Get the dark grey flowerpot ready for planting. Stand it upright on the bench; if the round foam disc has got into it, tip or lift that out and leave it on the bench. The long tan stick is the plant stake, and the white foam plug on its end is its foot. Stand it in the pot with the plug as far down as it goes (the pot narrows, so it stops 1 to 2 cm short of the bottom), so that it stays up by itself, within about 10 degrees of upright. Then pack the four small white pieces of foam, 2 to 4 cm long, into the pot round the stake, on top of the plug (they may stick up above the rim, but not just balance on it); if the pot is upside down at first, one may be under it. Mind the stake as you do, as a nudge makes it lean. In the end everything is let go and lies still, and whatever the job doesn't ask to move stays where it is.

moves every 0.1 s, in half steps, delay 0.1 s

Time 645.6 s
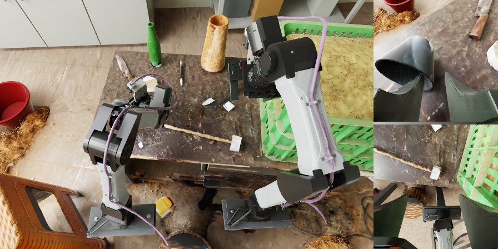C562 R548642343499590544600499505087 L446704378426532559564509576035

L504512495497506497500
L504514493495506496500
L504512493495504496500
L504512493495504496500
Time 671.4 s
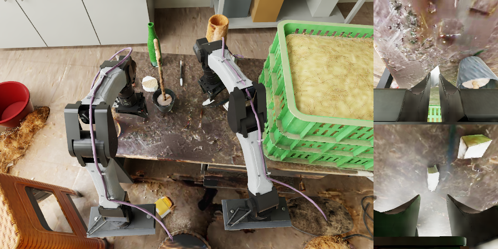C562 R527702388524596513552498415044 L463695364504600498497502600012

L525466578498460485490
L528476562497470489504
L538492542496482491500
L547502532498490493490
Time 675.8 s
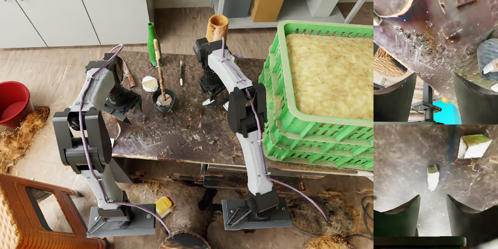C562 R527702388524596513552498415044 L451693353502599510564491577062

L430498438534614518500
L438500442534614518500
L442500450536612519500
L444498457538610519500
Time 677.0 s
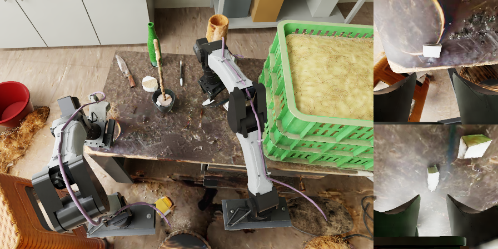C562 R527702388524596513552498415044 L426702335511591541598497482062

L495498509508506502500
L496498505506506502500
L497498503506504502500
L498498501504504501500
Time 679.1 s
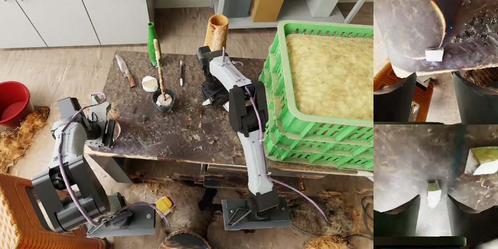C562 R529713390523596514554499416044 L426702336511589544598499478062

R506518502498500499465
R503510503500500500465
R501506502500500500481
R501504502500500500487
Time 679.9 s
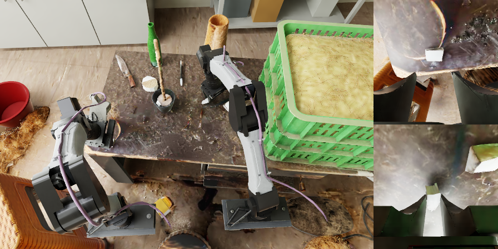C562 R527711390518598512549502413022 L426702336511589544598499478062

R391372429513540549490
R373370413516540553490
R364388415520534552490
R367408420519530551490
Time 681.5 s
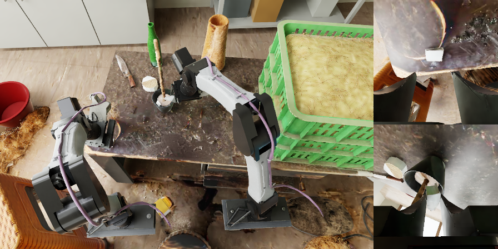C562 R490690376480593531522535409022 L426702336511589544598499478062

R487480502504500507490
R491484502
R496488501
R498488499
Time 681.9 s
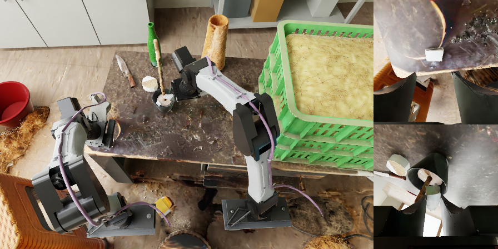C562 R489689377478592531520536409022 L426702336511589544598499478062

R498490499
R500490500
R500490500
R502490501
R500490500
R500490500
R500490500
R500492500
R500496500
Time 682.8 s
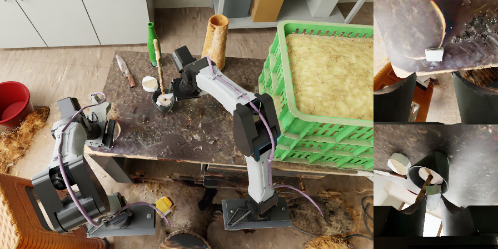C562 R489687377477592532520537409022 L426702336511589544598499478062

hold
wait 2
R497506489496498505490
R493510479492496512490
R496522478495498517490
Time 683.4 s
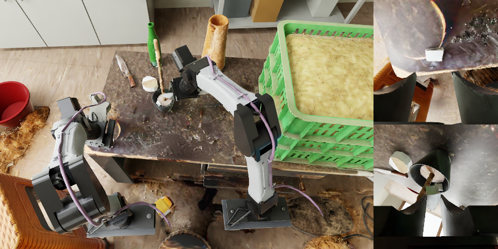C562 R488685377474590533519539410022 L426702336511589544598499478062

R500542477494498519490
R508554488497500518490
R511556499500502515490
R508550502501502511490
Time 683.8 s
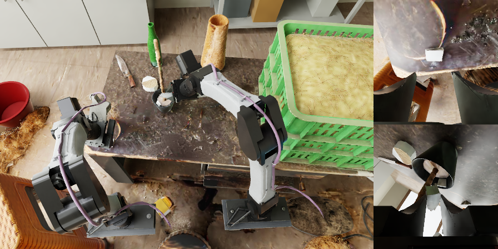C562 R486688379463584539515547413022 L426702336511589544598499478062

R506546502500502506490
R505540497499500504490
R508540494
R511538491492502498490
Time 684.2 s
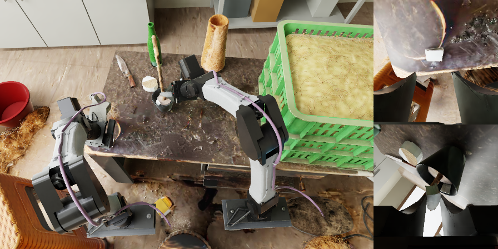C562 R485690381458580543512552416022 L426702336511589544598499478062

R511536491492502498490
R512538489492502498490
R512538489490502497490
R512540487491502495490
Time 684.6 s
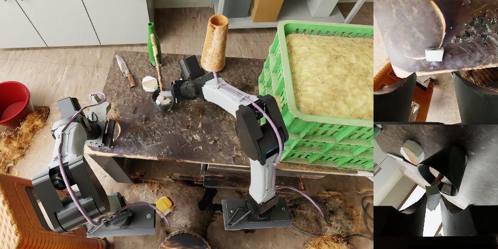C562 R485690381458579544512553416022 L426702336511589544598499478062

R512538487491502495490
R511530491493502496514
R507514498496500499509
R505482497500502500506
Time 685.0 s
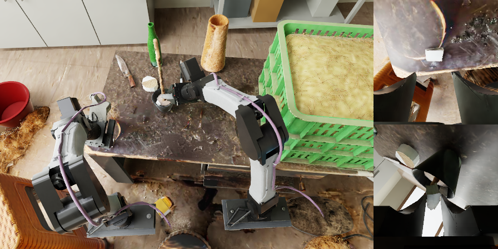C562 R486692380459581542512551415033 L426702336511589544598499478062

R504458493503502503500
R519442476511496491500
R533428466520492481500
R569452476524488455534
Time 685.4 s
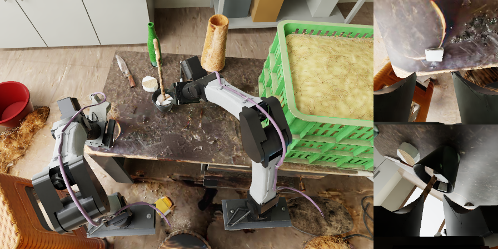C562 R489685377460581543513552415031 L426702336511589544598499478062

R606484495522490431534
R640522513512490408519
R661528532509490396500
R673526544506490392500
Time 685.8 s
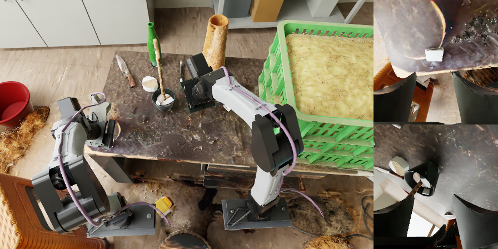C562 R507686373490590543535544417065 L426702336511589544598499478062

R677542535498488385500
R664552523490486391500
R653544519488486399500
R620542516487488421500
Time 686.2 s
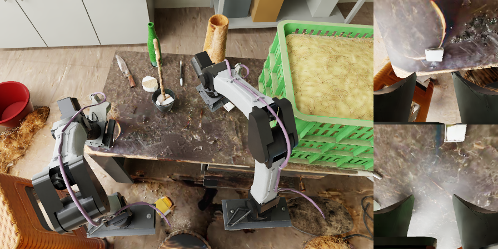C562 R531694374533587538556515418065 L426702336511589544598499478062

R594542513488490440500
R569544512490494462500
R553548511495498474500
R537540511497498482500
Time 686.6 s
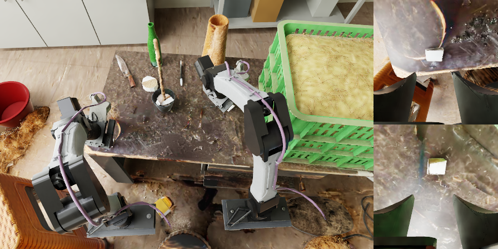C562 R541699377547580538559503419065 L426702336511589544598499478062

R524532509498498485500
R517522505498498487500
R517522499496498486500
R518522497494500486500
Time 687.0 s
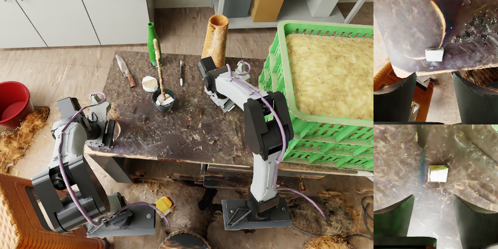C562 R542701379547579539559504420065 L426702336511589544598499478062

R518520497493500488500
R516518496493500488500
R515518498493500488500
R513514498495500490500
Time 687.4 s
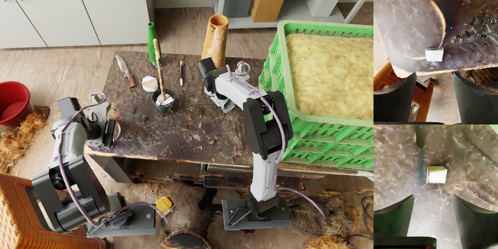C562 R543702379549578538559501420065 L426702336511589544598499478062

R508504500498500493500
R504496501
R501496502
R499498504
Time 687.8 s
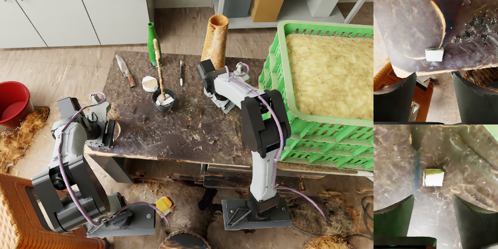C562 R545703379552577537559498420065 L426702336511589544598499478062

R497498503
R497498503
R497496503
R497496503
R497496503
R497498503
hold
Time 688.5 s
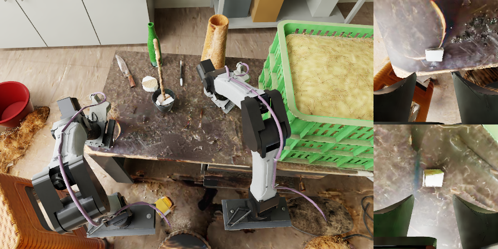C562 R545703379552577537559498420065 L426702336511589544598499478062

hold
L504524499497498497500
L508546500493496496500
L512564503489498495500
L515580498485498494500
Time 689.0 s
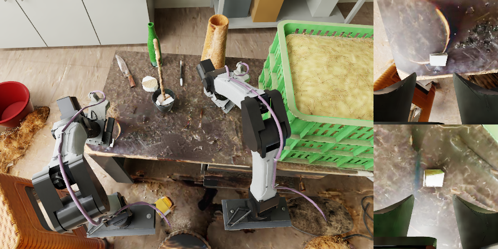C562 R545703379552577537559499420065 L425703339509588547598501480062

L516574501489500495500
L516562503491502495500
L515548498493502496500
L514540496492502498500
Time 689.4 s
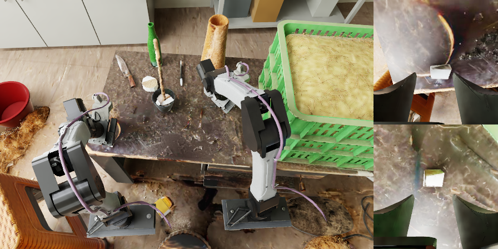C562 R545703379552577537559499420065 L424710343509588548598501480062

L515532490492502498500
L515530485490502497500
L513530483489502495500
L514530481489500495500
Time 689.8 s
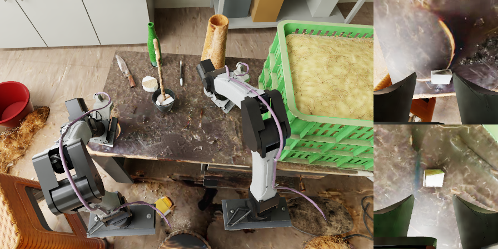C562 R545703379552577537559499420065 L425711344509587549598502479062

L513530483489500495500
L513530483491502495500
L511524484492502498460
L507516490494502498460
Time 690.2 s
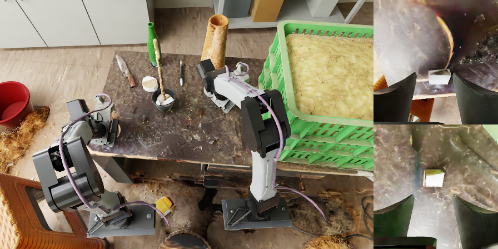C562 R545703379552577537559499420065 L426714342510588546598499479045

L502502501500500500474
L501496502502500501488
L497474510501482496488
L494454515501462490488
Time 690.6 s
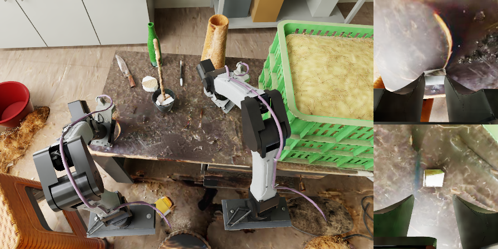C562 R545703379552577537559499420065 L426714342510589545598499480030

L511426547497448482490
L527398587500444479490
L557400627498436472490
L580426634490426462490
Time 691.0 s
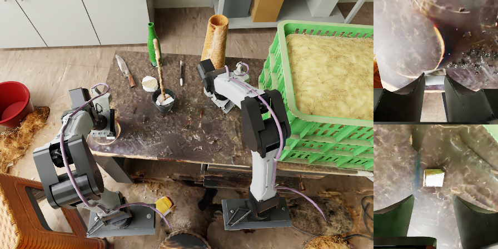C562 R545703379552577537559499420065 L431704349509590542599490500030

L589446632485422458490
L587446631484420460490
L577444629487426465490
L572444625490430468490
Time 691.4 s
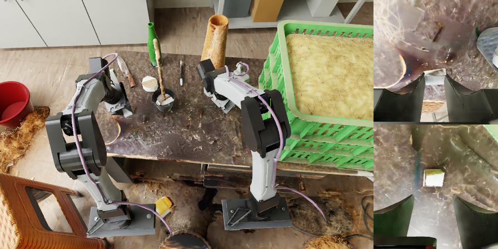C562 R545703379552577537559499420065 L448696372515593535588472538030

L563450612492438471490
L559452605491444472490
L552456592492452477490
L549458583493458479490
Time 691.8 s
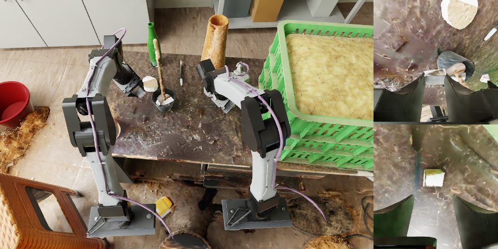C562 R545703379552577537559499420065 L459690388518593532570465562030

L541466560494466486490
L536472542493474490490
L540490507489484495490
L542506483486492498490
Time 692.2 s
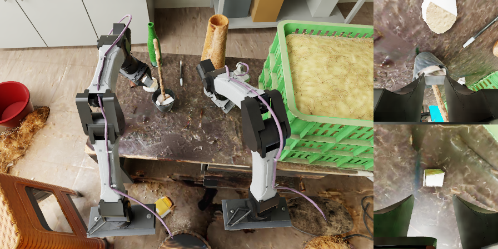C562 R545703379552577537559499420065 L466688394519594528559466573030

L533508478489498501490
L520510483491500502490
L503508488493498502490
L494506492
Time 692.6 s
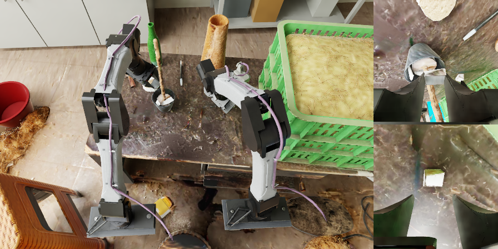C562 R545703379552577537559499420065 L472688392520595524560469574030

L493506494
L493506496
L493506496
L495506496
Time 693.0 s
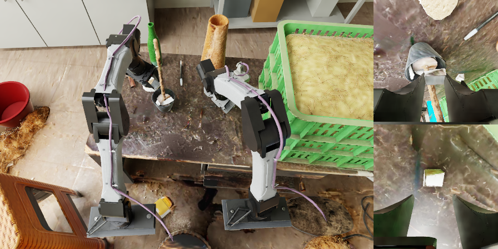C562 R545703379552577537559499420065 L472688391520595523559470575030

L496504499
L496504499
L498504499
hold
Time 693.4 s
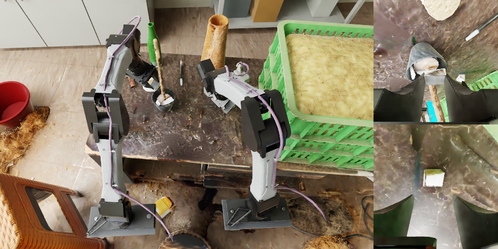C562 R545703379552577537559499420065 L471689391519596523559470575030

hold
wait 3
L498508491499502502490
L501514482499506504490
L503518482501506502490
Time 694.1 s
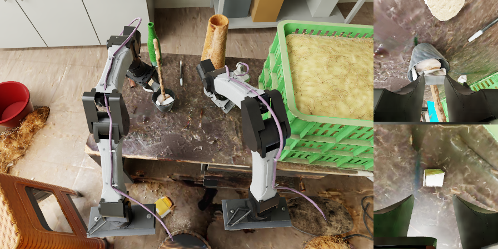C562 R545703379552577537559499420065 L471693389518597518559474576030

L509504490508506502490
L511490497514506502490
L512476503518506501490
L510468507518506501490
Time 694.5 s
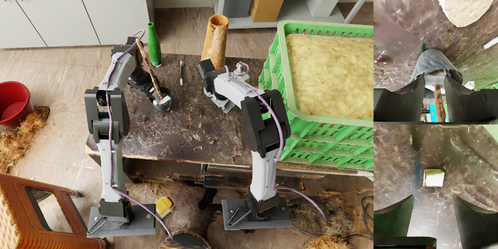C562 R545703379552577537559499420065 L471700387518597518560475576030

L508470507515506500490
L508470509512506501490
L508470507512506501490
L508470507512506501490
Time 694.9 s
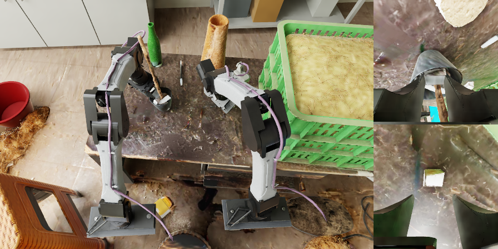C562 R545703379552577537559499420065 L471700388518597519560474576030

L507470506512506501490
L507470506510506501490
L507470504510506501490
L507470506511506499514
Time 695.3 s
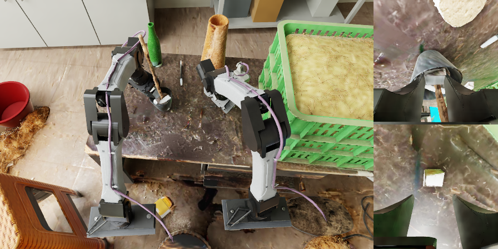C562 R545703379552577537559499420065 L472700388518596520561474575030

L505472510511504499509
L497458518511504499506
L493448525511506499500
L478432539515504498500
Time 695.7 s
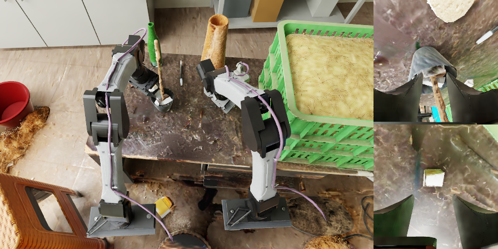C562 R545703379552577537559499420065 L473695389518596523563471572040

L464430552516500496500
L456454544509498496500
L452480538503496497500
L465508521495496496500
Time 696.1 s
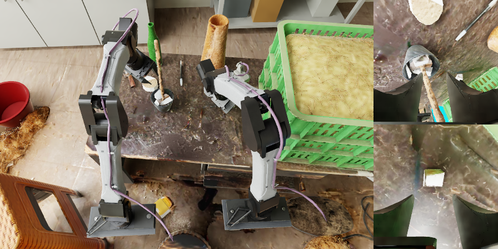C562 R545703379552577537559499420065 L468680395517593533563464568040

L480520513493498496500
L489522509493498496500
L490520507493498496500
L491522508493498496500
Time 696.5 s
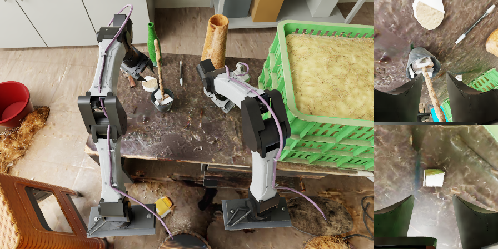C562 R545703379552577537559499420065 L466679396517593533563464569040

L491526510495498496500
L491526510495498494500
L491528508493498496500
L491524508495498496500
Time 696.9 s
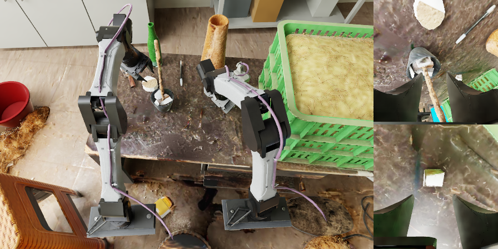C562 R545703379552577537559499420065 L465680396517593532563465569040

L497514503
hold
L502496501
L502496501
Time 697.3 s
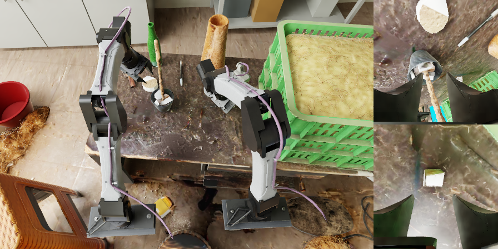C562 R545703379552577537559499420065 L465683397518594530562466571040

L500496500
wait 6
R512520503498502499500
R522540509494504498500
R530550513494506498500
R532552513494504498500
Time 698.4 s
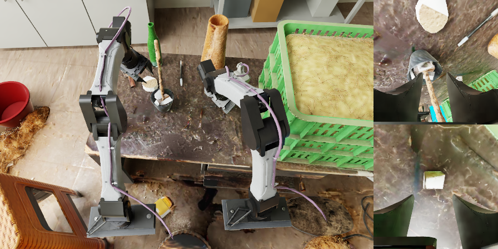C562 R546706380553577535558498419065 L465683397518594530562466571040

R527540514498502499500
R524534509500502500500
R520528504
R516526496496502499500
